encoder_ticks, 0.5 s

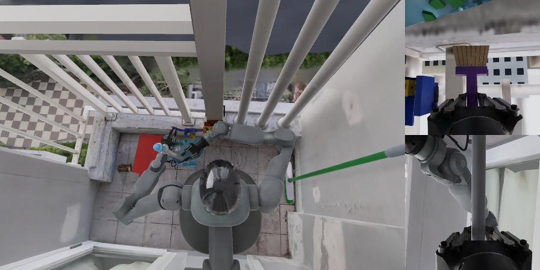R joints 8 68 -65 95 -120 -12 50, 199 231 509, -61 78 -10, -78 -62 -9, 23. L joints 92 -36 -19 -99 136 23 2, 453 318 294, 94 -28 -21, 29 96 -1, 20. Camera -11 6 1834, 26 7 -96, 4 -100 -7
2144,2821,1314,3131,683,1909,2620,23,3090,1634,1830,922,3601,2308,2075,20

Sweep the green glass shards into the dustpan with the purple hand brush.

2145,2819,1312,3131,683,1904,2632,0,3090,1634,1830,922,3601,2308,2075,0
